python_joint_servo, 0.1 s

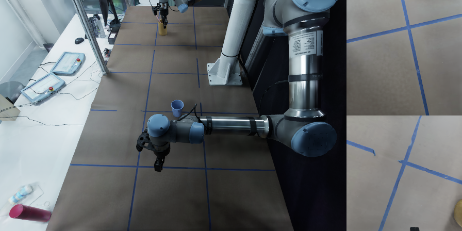R joints 57 -80 106 -88 125 25, 501 -451 154, 0 0 -100, 32 -95 0, 0. L joints -88 -83 -96 -93 -134 10, 449 830 208, 0 3 -100, -23 -97 -3, 88. Camera 393 1141 1032, 1 -57 -82, -100 -2 0
right.servo_j([0.986, -1.394, 1.857, -1.534, 2.188, 0.429])
right.gripper.move(0.000)
left.servo_j([-1.532, -1.448, -1.681, -1.618, -2.343, 0.172])
left.gripper.move(0.088)

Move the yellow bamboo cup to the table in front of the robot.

right.servo_j([0.995, -1.394, 1.869, -1.551, 2.192, 0.404])
right.gripper.move(0.036)
